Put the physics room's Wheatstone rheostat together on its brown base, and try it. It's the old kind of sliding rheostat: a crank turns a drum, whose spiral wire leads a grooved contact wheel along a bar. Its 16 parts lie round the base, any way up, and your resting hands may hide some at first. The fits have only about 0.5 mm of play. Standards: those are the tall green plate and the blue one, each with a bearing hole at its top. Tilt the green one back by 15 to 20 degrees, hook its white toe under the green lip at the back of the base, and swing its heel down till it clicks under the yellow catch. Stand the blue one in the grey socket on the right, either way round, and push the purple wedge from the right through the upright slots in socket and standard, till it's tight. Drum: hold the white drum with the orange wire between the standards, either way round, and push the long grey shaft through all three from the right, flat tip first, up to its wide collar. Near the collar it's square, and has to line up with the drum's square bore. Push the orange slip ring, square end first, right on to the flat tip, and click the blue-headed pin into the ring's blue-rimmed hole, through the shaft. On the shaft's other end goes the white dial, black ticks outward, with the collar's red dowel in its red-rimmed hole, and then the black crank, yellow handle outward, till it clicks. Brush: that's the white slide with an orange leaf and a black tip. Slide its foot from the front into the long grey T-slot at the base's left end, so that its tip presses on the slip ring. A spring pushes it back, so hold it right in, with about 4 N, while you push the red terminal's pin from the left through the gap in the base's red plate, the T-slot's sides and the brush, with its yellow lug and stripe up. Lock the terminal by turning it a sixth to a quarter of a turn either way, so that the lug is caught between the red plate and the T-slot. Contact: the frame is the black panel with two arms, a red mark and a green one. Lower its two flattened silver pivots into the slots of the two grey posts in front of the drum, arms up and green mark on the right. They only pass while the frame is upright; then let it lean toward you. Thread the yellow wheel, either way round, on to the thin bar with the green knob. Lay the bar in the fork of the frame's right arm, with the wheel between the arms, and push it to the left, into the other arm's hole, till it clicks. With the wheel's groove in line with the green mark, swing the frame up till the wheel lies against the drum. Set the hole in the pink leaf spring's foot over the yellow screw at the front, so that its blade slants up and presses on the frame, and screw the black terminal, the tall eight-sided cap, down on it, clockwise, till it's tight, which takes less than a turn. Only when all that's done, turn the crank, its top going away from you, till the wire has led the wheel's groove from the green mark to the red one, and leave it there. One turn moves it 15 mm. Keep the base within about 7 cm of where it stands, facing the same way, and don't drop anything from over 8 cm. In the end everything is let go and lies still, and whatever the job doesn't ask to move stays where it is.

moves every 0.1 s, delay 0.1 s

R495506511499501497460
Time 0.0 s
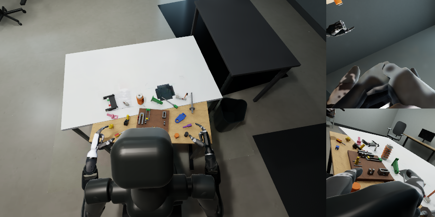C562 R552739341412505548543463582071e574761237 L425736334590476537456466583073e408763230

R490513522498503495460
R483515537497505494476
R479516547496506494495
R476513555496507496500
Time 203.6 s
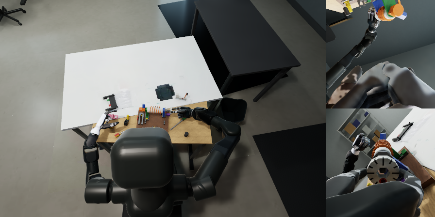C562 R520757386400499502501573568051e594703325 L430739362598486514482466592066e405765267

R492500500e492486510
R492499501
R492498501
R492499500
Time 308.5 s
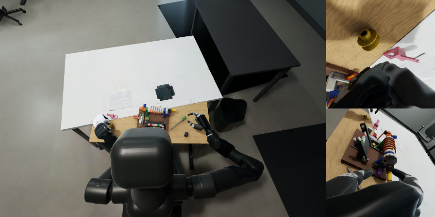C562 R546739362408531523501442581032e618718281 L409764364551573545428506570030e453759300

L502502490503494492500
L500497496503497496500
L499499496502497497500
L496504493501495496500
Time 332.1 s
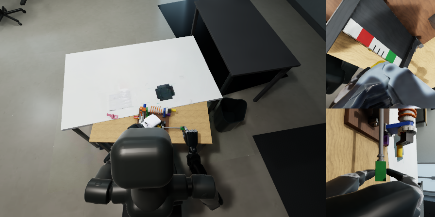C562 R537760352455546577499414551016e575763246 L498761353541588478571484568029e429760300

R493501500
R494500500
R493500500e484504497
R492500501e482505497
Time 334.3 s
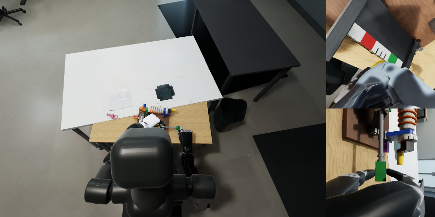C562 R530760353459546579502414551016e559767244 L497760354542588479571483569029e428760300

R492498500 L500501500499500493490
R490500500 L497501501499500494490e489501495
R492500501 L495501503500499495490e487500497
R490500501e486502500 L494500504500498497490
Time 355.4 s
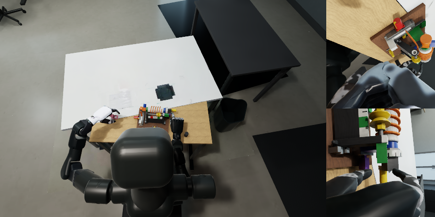C562 R518756374464545582508414551033e539770263 L431740362574565487547463580048e380742283

R515499499 L508524513499497516492
R525497496 L513526519500496522500
R530495494 L516522522502496524500
R537486489500502499500 L514514524503496524500e513494530
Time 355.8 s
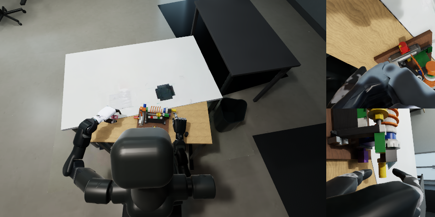C562 R525755373463545582509414551033e544770262 L431752369554584491548479585047e382741288

R542479485 L512509525504495524500e515493531
R539474481 L508501525507493524500
R534475480e519498484 L507497524508493523500
R524479482e513498487 L505495521507492522500
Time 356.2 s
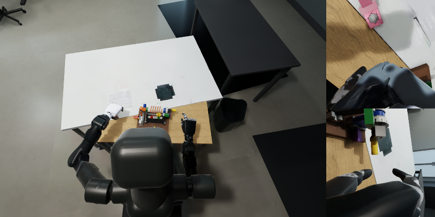C562 R539746367464545582509415551033e552769258 L432757378522598500544490589047e388740298

R518482485 L502494519507491522500
R512486488500499499500 L498494515506491522500
R510488490 L496496511504490522500
R506494494 L492500507503489522500
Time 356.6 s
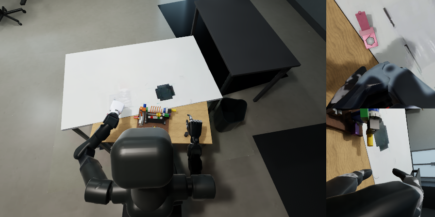C562 R544741363464545582509415551033e556769255 L428757383492599507534496594047e394740305

R503498498 L491503504502489522500e527511510
L491508500501490521500e528517504
L494514496500491518500
L491522493501491520500
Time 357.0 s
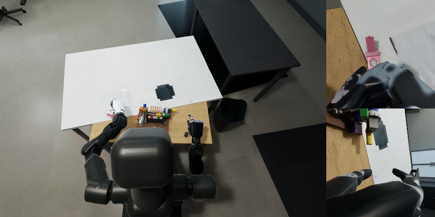C562 R545740362464545582508414551033e558769254 L422758385458590508517500599047e403744308

L489527491502492523500e526527486
L491535490501495520500
L493539491501498516500
L492532494500499509500
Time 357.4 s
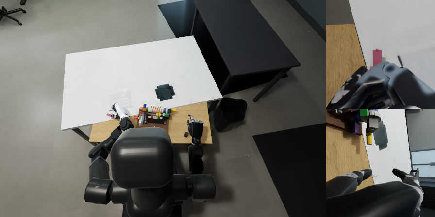C562 R545740362464545582508414551033e558769254 L416768383433574507509498600047e410751304

L492526496499500503500e512519480
L494512498e511515485
L499509495
L501505497
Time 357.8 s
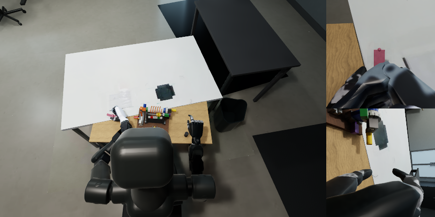C562 R545740362464545582508414551033e558769254 L414774383431572507509499600047e412756299

hold
hold
hold
L499506501
L498512502
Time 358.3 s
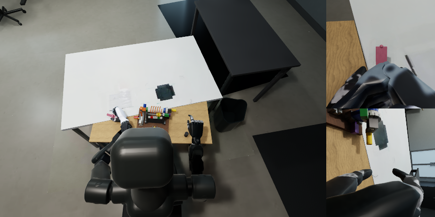C562 R545740362464545582508414551033e558769254 L414775383431572507510499600047e413757298

L497514501
L497512500e511510490
L498507500e510509491
L501507497
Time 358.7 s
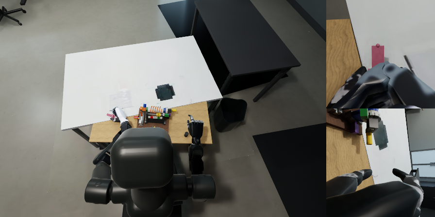C562 R545740362464545582508414551033e558769254 L412778384430571508510499600047e415758297

L502504498
hold
hold
hold
L500500500500501500460
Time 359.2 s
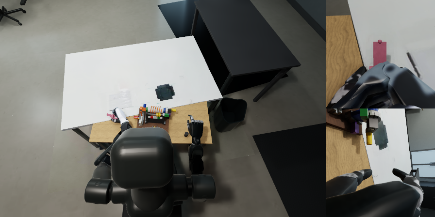C562 R545740362464545582508414551033e558769254 L413779383431572507509499600047e416759296

L500500500500501500460
L499500499499500500476
L499501499499500500476
L500501499500500500476
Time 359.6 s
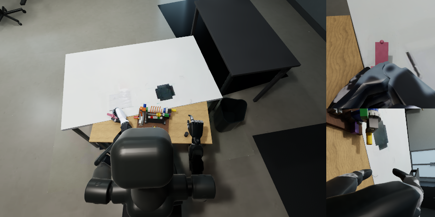C562 R545740362464545582508414551034e558769254 L413779383431572507510500600030e416759296

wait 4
L500491500
L500481500
L508470501501503499490
L514463501502507498490
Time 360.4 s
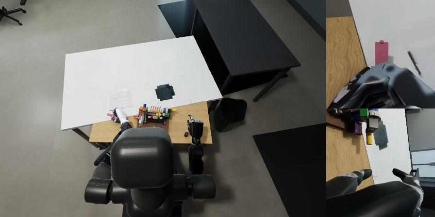C562 R545740362464545582508414551034e558769254 L414777382431572506511502599030e415759296

L535462499503516496490e500502497
L550465494503522495490e500504494
L559473485503526494490
L562479480502528495490
